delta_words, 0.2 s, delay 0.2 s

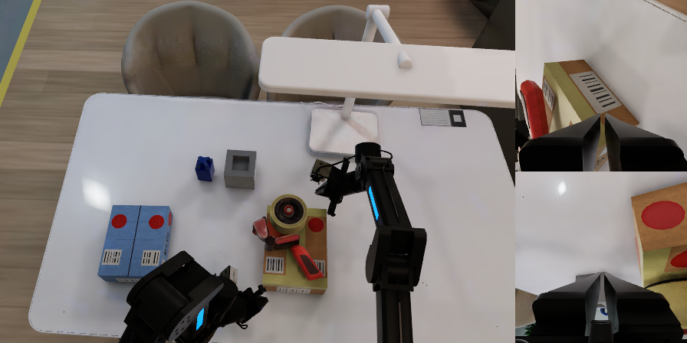R 166 1010 501, -57 79 20, -35 -2 -94, 0. L 9 1014 203, 69 65 31, -59 76 -28, 0. Camera 1104, -1 87 49, 100 1 0

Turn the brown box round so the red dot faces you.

R left 10 down 13 near 1 tipaway 0 open 1 L right 12 down 12 away 10 tipaway 0
